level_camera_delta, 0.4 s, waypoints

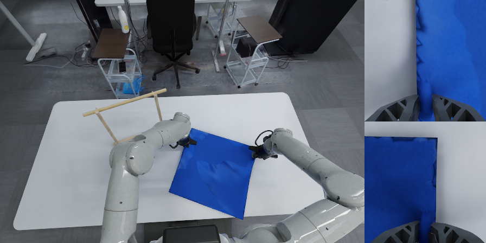R 408 989 304, -12 99 3, 94 12 -32, 9. L 16 990 368, 12 99 -4, 94 -13 -32, 9. Camera 1033, 0 88 47, 100 0 0

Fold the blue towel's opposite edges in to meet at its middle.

R475453508502501504491 L524452492498499496491
